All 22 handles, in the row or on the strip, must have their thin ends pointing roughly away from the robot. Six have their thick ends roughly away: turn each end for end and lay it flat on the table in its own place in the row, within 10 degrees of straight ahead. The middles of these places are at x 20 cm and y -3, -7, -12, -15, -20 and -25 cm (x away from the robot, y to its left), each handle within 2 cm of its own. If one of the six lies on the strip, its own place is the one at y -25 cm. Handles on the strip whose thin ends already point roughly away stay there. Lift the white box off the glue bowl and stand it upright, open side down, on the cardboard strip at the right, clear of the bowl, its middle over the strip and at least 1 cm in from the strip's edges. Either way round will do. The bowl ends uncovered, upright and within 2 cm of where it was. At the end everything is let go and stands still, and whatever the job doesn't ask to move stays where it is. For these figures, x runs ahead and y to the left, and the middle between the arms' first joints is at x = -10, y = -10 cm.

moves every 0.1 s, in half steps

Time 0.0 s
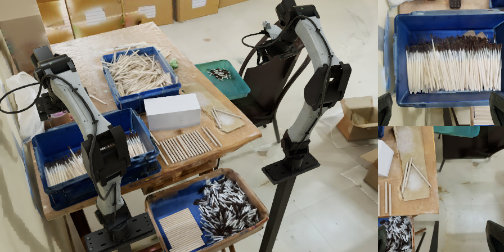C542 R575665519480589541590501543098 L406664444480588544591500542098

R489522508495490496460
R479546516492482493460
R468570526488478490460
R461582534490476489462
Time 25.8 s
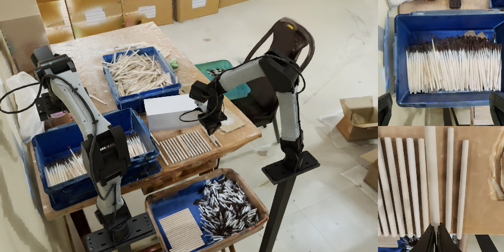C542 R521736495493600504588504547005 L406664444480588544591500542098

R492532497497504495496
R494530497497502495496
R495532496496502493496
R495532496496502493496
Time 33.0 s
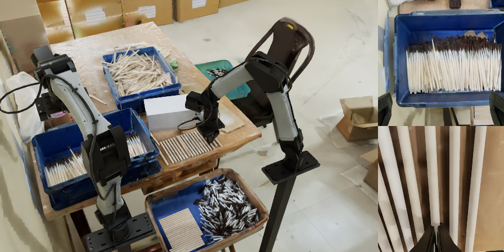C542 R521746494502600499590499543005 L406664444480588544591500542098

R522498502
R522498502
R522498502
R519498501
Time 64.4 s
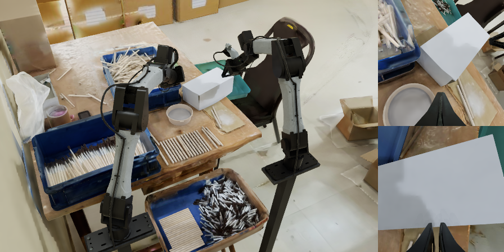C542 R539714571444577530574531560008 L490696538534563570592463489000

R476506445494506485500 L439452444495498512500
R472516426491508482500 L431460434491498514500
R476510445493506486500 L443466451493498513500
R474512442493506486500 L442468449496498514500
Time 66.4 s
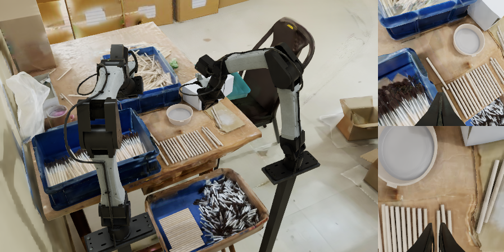C542 R515722519474595515587517546008 L451685494516580557599483495000

R495536439484514479500 L449498434489502510500
R491540432482514475500 L438500422486500512500
R492538446486510478500 L449498437489500508500
R493538456488508481500 L452496435489502508500
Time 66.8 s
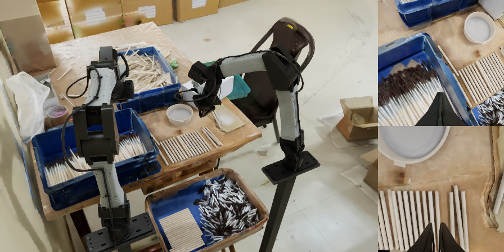C542 R512724509480597511590514542008 L444683485512583554599488496000

R498536470493508486500 L452500430489502508500
R493532470496506488500 L443502422487502509500
R495534473496502488500 L456500433489502508500
R503542480494502485500 L463498443489502508500
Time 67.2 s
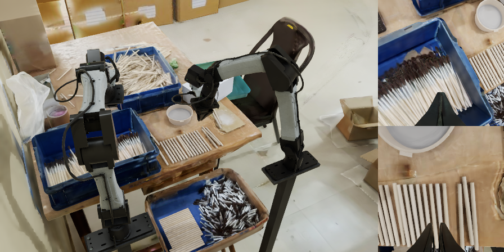C542 R510724505480598510591514540008 L436683476509586551600491497000

R511550490493502483500 L470502448489502508500
R515556494495502482500 L467504450486500507500
R515558494494500480500 L468502451489500508500
R515552494493500483500 L474502459490500507500
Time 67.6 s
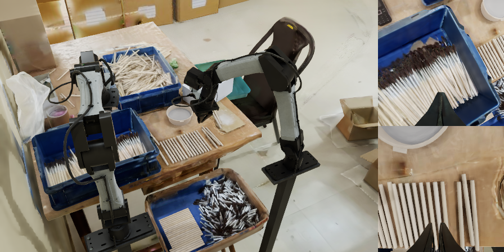C542 R511727505483598509591512539008 L432683471507588547600494497000

R511546494494500485500 L477498465490500507500
R511538494495500487500 L479500468490498507500
R509536495496500488500 L477500469489498508500
R509536495496500488500 L474498473491496509500
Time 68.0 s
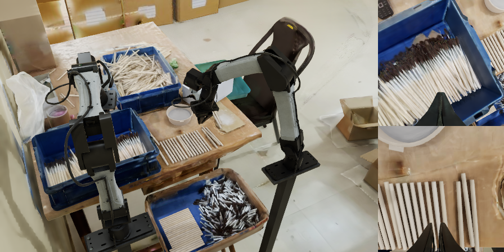C542 R511728505484598508592512538008 L430683467506590544600495496000

R509536495496500488500 L474494473492496511500
R511536494495500487500 L474492476492496511500
R511536494495498487500 L479490482496496509500
R509530495496498488500 L481488485497496508500
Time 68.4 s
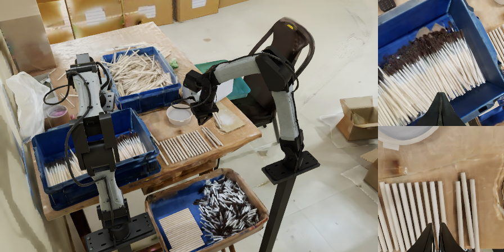C542 R511730505485599507592511538008 L429684465504591541600497497000

R507522496498498492500 L485486490499496507500
R507518496498498492500 L486486491500496504500
R507518496498498492500 L486484491500496504500
R507518496498498492500 L487484493
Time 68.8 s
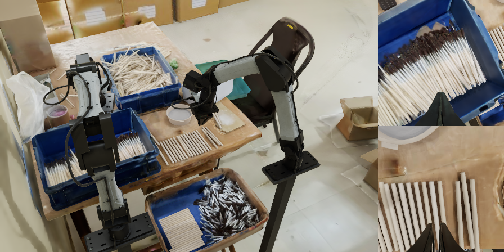C542 R511730504486599507592511538008 L429684465503592540600498497000

R507518496498498492500 L487484493
R507518496500498491500 L486486494501498506500
R507516496498498492500 L487486493
R505512497499500494500 L487486493
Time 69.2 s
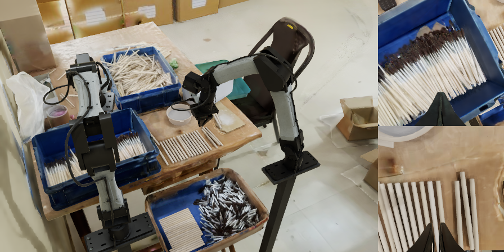C542 R512732504487599507592509538008 L429684465503591540600498496000

R505508497 L487486493
R505506497 L487486493
R505506497 L487486493
R505506497 L488488495
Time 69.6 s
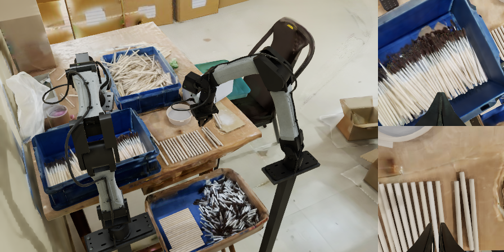C542 R512732504487599507592509538008 L428683464502591540600499497000

R505506497 L491492496
R505506497 L496496497
R505506497
R504506498
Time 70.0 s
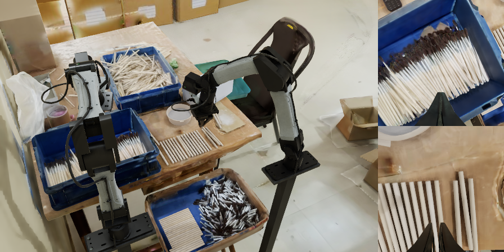C542 R512732504488599507592508538008 L427683464501591541600500497000

R501504497
hold
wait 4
R493504488499496498500
R487512475499492498500
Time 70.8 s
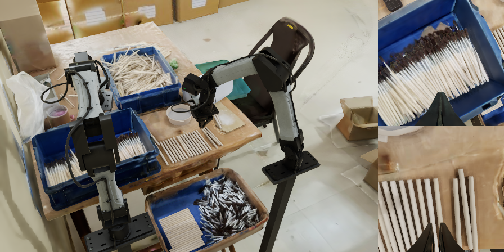C542 R512733503490599506592507539008 L427682464501591541600501497000

R485516467498488496500
R485516467498488496500
R494522480497494495500
R502526490496496493500
